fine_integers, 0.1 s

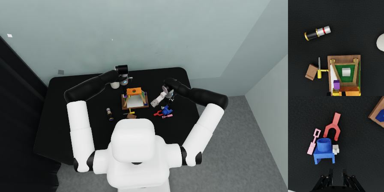R 457 -229 99, 7 -5 -100, 85 53 4, 20. L 504 84 200, -1 4 -100, 100 7 -1, 24. Camera -132 -21 1238, 50 -3 -87, -6 -100 0
45665,-22924,9947,14776,26707,-99,2037,50381,8427,19997,-21164,-22755,-327,2384

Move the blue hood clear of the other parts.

45063,-23171,9554,13763,26492,-1094,1938,50395,8435,20006,-21163,-22755,-337,2351
